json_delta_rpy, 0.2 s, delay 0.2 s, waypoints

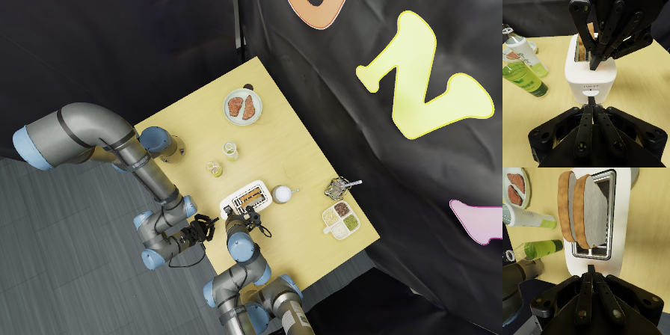R 125 -28 176, 0 35 -94, -1 -94 -35, 0. L 45 -19 146, 72 1 -70, -1 -100 -3, 0. Camera 224 -31 1158, 8 13 -99, 86 -51 0

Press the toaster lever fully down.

{"right": {"position": {"x": 0.1, "y": -0.5, "z": 0.5}, "rotation": {"roll": -0.4, "pitch": 0.1, "yaw": 0.0}}, "left": {"position": {"x": 22.3, "y": -1.7, "z": -15.0}, "rotation": {"roll": -1.0, "pitch": 0.1, "yaw": 0.0}}}
